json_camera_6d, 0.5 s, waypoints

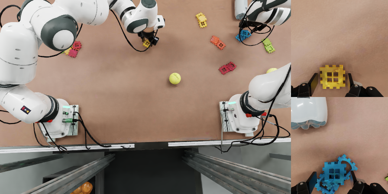R 637 -417 1140, 0 21 98, 98 21 -5, 68. L 14 -346 1144, 0 22 98, 84 52 -12, 61. Camera 1052, 0 -22 -97
{"right": {"position": [0.637, -0.417, 1.140], "rotation": [0.216, -0.954, 0.209, 0.976, 0.210, -0.047], "gripper": 0.068}, "left": {"position": [0.014, -0.346, 1.144], "rotation": [0.536, -0.824, 0.186, 0.845, 0.522, -0.121], "gripper": 0.061}}

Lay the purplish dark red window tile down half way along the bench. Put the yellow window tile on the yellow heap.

{"right": {"position": [0.574, -0.418, 1.090], "rotation": [0.224, -0.950, 0.218, 0.975, 0.219, -0.048], "gripper": 0.069}, "left": {"position": [-0.014, -0.359, 1.082], "rotation": [0.516, -0.835, 0.191, 0.857, 0.504, -0.111], "gripper": 0.061}}
